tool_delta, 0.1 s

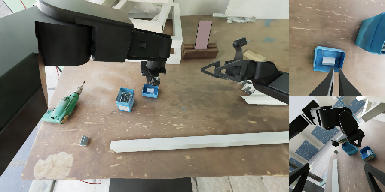R 227 350 308, -100 1 0, 1 71 70, 99. L 14 473 348, -17 97 -20, -98 -18 -3, 8. Base. Camera 560, -1 86 51, 100 2 0

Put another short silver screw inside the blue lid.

R500500500500500500501 L517541485502492499499 B500500499
